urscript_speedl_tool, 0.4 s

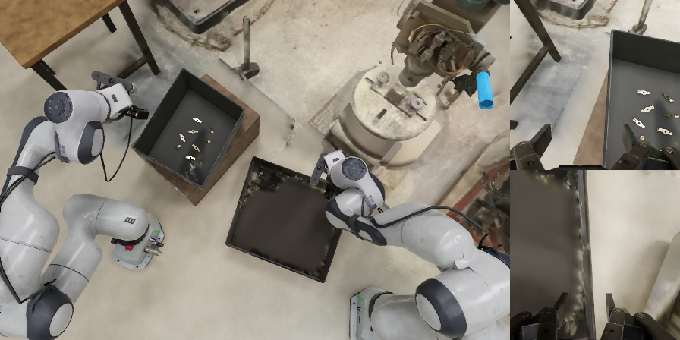R 295 1230 327, 5 99 15, 40 -16 90, 50. L -396 959 512, 13 88 46, 94 3 -33, 88. Camera 1343, 0 95 30, 100 0 0

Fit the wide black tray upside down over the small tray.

speedl(in_tool([0.008, 0.003, 0.011, 0.00, 0.00, -0.06]), a=5) # right
rq_move(110) # right
speedl(in_tool([0.000, 0.000, 0.000, 0.00, 0.00, 0.00]), a=5) # left
rq_move(0) # left
